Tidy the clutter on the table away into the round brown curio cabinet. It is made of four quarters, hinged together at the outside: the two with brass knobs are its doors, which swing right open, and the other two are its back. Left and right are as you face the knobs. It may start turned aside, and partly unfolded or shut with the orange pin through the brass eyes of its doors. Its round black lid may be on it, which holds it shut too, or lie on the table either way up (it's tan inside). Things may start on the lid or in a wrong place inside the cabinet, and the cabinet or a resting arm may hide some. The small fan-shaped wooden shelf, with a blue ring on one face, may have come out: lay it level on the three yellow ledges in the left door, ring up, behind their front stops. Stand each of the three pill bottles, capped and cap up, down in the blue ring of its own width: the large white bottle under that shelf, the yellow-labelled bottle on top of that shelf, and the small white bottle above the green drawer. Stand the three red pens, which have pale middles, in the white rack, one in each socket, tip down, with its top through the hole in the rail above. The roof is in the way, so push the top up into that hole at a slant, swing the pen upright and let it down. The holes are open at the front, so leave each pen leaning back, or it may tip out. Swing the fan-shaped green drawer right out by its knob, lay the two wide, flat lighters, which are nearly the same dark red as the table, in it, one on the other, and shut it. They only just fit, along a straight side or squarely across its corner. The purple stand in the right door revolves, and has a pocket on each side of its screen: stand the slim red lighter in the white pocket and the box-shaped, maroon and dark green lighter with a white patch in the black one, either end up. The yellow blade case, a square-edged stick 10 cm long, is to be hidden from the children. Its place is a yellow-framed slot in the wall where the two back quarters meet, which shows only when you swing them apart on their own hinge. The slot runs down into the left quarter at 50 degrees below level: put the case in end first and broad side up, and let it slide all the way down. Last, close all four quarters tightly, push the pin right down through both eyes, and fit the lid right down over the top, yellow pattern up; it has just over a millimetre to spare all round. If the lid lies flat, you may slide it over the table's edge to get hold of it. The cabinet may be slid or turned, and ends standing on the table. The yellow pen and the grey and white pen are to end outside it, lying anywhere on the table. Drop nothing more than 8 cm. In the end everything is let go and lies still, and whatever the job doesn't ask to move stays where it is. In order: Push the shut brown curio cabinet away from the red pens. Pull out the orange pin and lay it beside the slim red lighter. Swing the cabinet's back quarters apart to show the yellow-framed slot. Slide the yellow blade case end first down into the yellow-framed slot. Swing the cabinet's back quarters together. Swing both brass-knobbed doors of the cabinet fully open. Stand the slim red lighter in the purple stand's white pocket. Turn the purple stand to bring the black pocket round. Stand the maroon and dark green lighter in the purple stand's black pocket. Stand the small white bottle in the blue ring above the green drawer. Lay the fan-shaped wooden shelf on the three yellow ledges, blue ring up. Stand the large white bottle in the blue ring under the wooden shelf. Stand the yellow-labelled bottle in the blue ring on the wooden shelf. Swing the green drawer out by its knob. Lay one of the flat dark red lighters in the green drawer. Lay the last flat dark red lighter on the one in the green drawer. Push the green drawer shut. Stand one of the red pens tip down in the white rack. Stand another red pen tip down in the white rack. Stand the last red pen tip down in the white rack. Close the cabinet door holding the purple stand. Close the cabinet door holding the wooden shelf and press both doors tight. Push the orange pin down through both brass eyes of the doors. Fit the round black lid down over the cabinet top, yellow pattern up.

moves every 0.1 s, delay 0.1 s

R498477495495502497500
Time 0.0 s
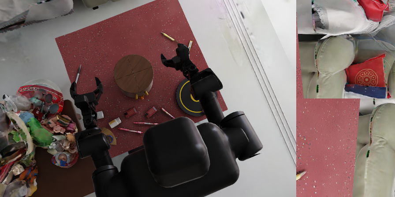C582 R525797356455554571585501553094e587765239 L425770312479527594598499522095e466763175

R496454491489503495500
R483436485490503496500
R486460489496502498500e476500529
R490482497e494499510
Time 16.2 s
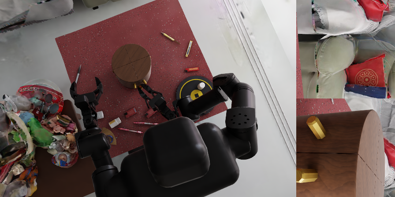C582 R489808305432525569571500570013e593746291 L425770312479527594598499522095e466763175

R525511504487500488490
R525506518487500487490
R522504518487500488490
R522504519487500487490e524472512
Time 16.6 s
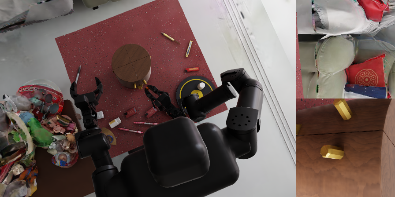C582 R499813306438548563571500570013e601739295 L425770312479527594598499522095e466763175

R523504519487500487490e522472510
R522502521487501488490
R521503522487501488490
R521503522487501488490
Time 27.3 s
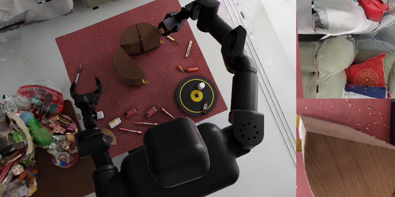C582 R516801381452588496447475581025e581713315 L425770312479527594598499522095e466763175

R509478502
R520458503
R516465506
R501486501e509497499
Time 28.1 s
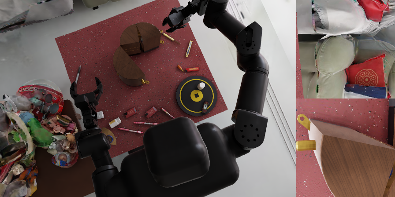C582 R522791381452588496447475581025e590707315 L425770312479527594598499522095e466763175

R499498501
R499498502
R499498502
R499498501
R498498500
R498498500
R499498501
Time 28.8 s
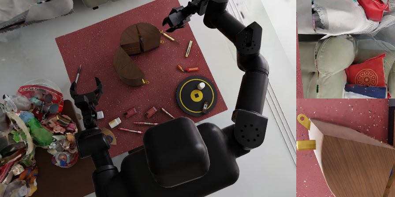C582 R522791381452588496446475581025e591707315 L425770312479527594598499522095e466763175

R499498501
R499498502
R503502498501508503510
R506505494501515505510
R508507488500517506507
R503506487501517507500
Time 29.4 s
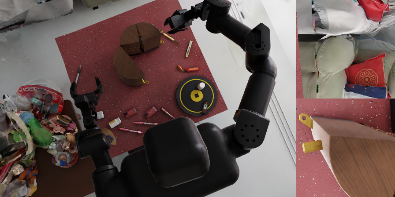C582 R524793381448586505461471587033e600706313 L425770312479527594598499522095e466763175

R506508487501517507500
R506508487501517506500
R506508488501518506500
R505507487501517507500
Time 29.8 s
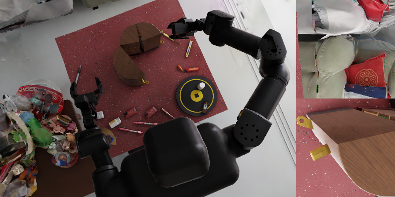C582 R527797377444580521488467593034e611706308 L425770312479527594598499522095e466763175

R507508487500517507500
R507509488500518506500
R507508489501518506500
R506508488501517506500
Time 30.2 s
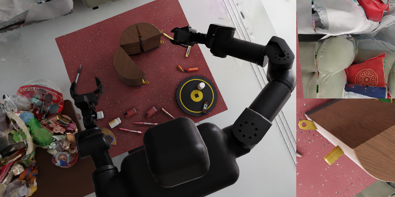C582 R531800373445574538516465592034e618707303 L425770312479527594598499522095e466763175

R508509489501517506500e511512488
R507509489501517506500e509513488
R508509489500518507500
R507509489501518507500
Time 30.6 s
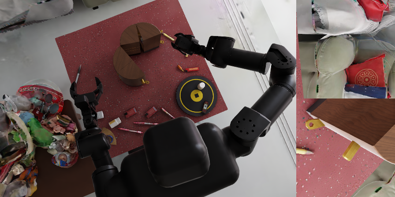C582 R534804370451569553542466584034e622711299 L425770312479527594598499522095e466763175

R508509490501518506500
R507510488500517506500
R506508489501517507500
R506509489501518507500
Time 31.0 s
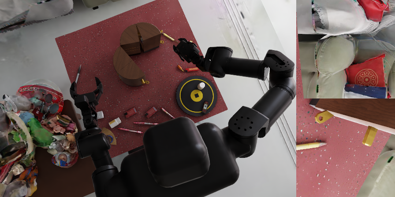C582 R539808366461564566566469569034e623716296 L425770312479527594598499522095e466763175

R506510489501518506500
R505510489501517506500
R506510489501517507500
R508510489501518507500
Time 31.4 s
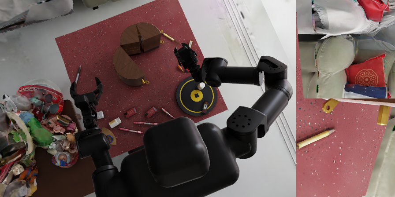C582 R542811362474559576584475548034e622722294 L425770312479527594598499522095e466763175

R509510490500518506500
R508510490500518506500
R508509491501518507500e490525488
R507511490501518507500e489526486
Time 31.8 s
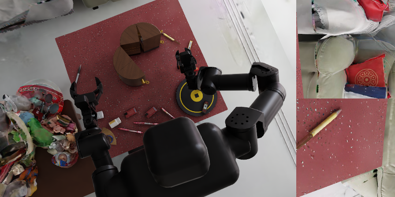C582 R546815358490556582595482524034e618730291 L425770312479527594598499522095e466763175

R509511490501519506500
R508510491502519506500
R504506495501511504500
R504505496500509503500
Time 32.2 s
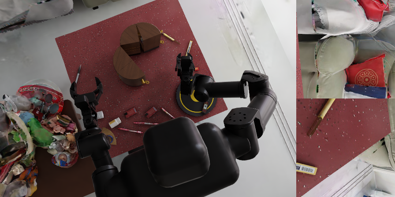C582 R550819354506555583600490499034e614739287 L425770312479527594598499522095e466763175

R507503497501511504500
R504506494501511504500
R503504497501506502500
R501502499501506502500
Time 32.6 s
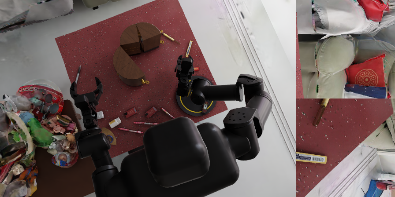C582 R552821352515555582599495486034e611744284 L425770312479527594598499522095e466763175

R504502499501508503500
R502503497501508503500e493512489
R504504497501508503500e494512488
R503504497500507502500
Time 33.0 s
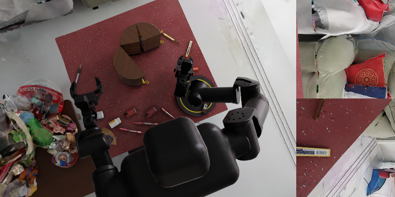C582 R553822351521554581597499476034e608747282 L425770312479527594598499522095e466763175

R502501500500504501500
R500498502
R500499502
hold
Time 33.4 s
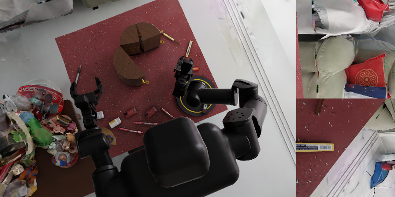C582 R554823350524555580596500472034e606749280 L425770312479527594598499522095e466763175

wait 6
R503511508
R506522517
R510523520
R509519520
R506511517
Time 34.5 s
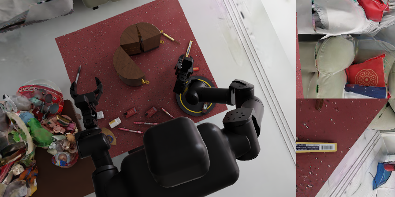C582 R556831356524555580596500472034e603751280 L425770312479527594598499522095e466763175

R504505512
R502502506501500500466
R500500503500500500466
R499499501500500500475
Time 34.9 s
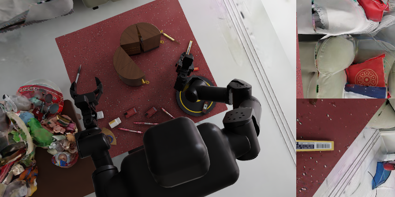C582 R557834360524555580596500471018e601751280 L425770312479527594598499522095e466763175

R500499501500500500490
R500500501500500500489
R500500500500500500490
R499475499500499499490
R498451498499497498490
R490452496499490497490e534476506
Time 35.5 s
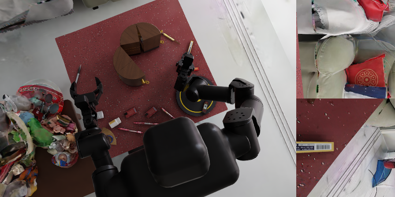C582 R558828359525555580596498471012e604749281 L425770312479527594598499522095e466763175

R483467488497483495490e529479502
R485479482495482493490
R486480484495482493490
R484480484495481494490
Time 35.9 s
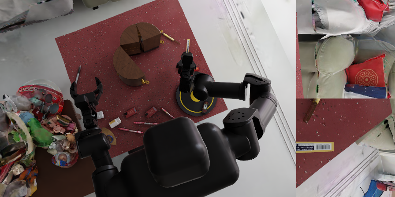C582 R553815354512558581599489493012e616740284 L425770312479527594598499522095e466763175

R485480484496481493490
R485480486496482493490
R483481486495482493490
R483481489496482493490
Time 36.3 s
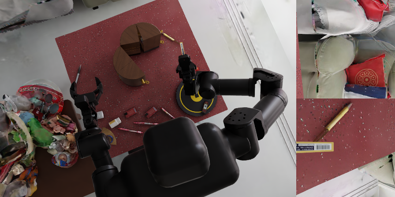C582 R547809348498563577596480520012e622730287 L425770312479527594598499522095e466763175

R483482491496482494490
R483483494496482493490
R482483496496482493490
R480483497496482493490
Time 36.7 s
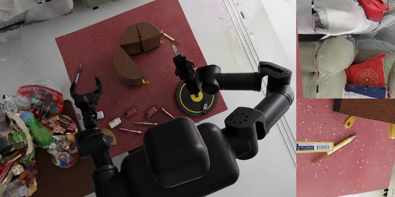C582 R540803344485570570585473545012e625723290 L425770312479527594598499522095e466763175

R481483499496482493490e497491508
R481482500497482494490e495492509
R480482500497482494490
R479483500496482493490
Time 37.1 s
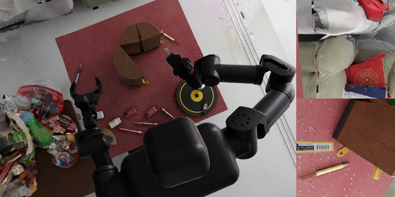C582 R533798342475576560567469568012e623719295 L425770312479527594598499522095e466763175

R479483501496482493490
R480483503497483494490
R480484504497483494490
R479485505497482493490
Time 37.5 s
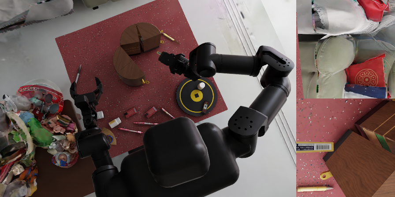C582 R524792340469583546544469585012e617715301 L425770312479527594598499522095e466763175

R480485505497482493490
R480486505497483493490
R481486505497483492490
R480487505497482492490
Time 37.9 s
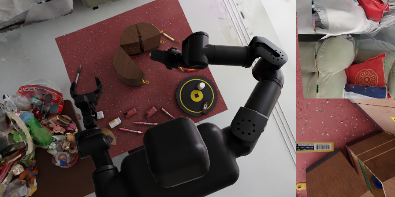C582 R516787341467589532517472594012e608711308 L425770312479527594598499522095e466763175

R480487506497482493490
R480488508496483492490
R480489510497483492490
R479490513497483493490
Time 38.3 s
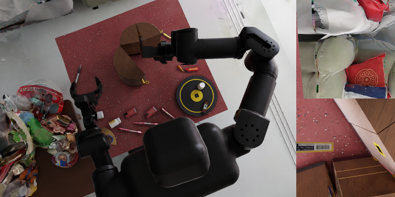C582 R507783342470594518489478597012e597702314 L425770312479527594598499522095e466763175

R480492515497483492490
R479492518497483492490
R478493518497482492490
R481494519498484493490
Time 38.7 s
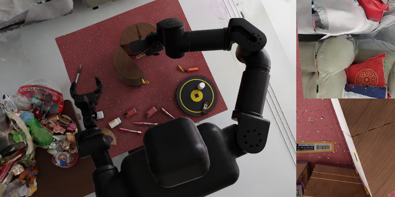C582 R497780346477597504462487592012e584692318 L425770312479527594598499522095e466763175

R484495516498488494490
R488495514498491495490
R494497509500495497490
R495498509500496498490
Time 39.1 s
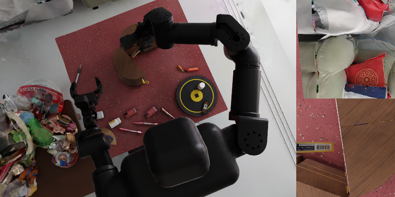C582 R490778350484599497446494584012e572689319 L425770312479527594598499522095e466763175

R494498507499494497490
R494498507500495497490
R495498507500496498490
R495498506499496498490
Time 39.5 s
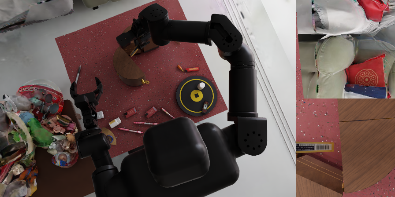C582 R487777352487599494440497580012e567689318 L425770312479527594598499522095e466763175

R496498506499496498490
R496499506500496498490
R498501504500497498490
R500502502
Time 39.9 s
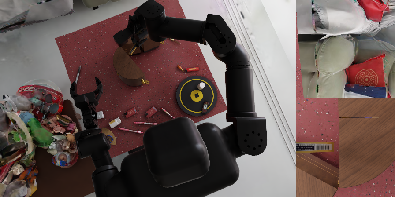C582 R485776354490599492435499576012e563689318 L425770312479527594598499522095e466763175

R502502502
R502501501
R502501500
R502501500e503505501
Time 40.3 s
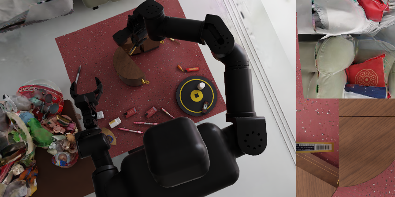C582 R485776354490599492435500576012e562689317 L425770312479527594598499522095e466763175

R502501501e502505500
hold
hold
hold
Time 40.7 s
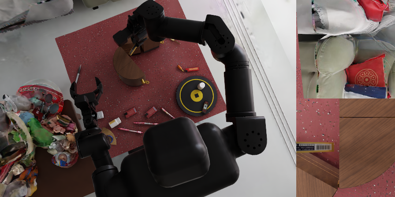C582 R485776354491599492434500576012e562690317 L425770312479527594598499522095e466763175

R500503499
R499505497500501499490
R499504498
R497504497
R498506497500501500490
R499505497
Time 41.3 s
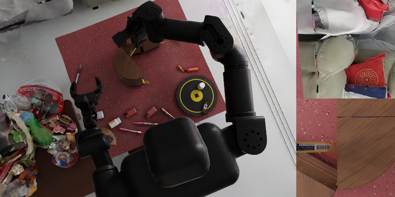C582 R484778353491599492435500576012e561691317 L425770312479527594598499522095e466763175

R499502497
hold
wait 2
R499500499499500499490
R499500499
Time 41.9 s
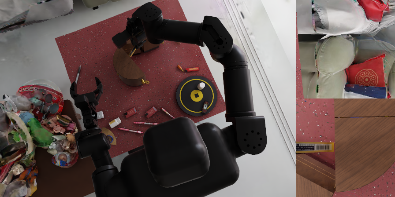C582 R484778352492599492436501577012e561691317 L425770312479527594598499522095e466763175

hold
hold
R500502499
R499503498
R498504498
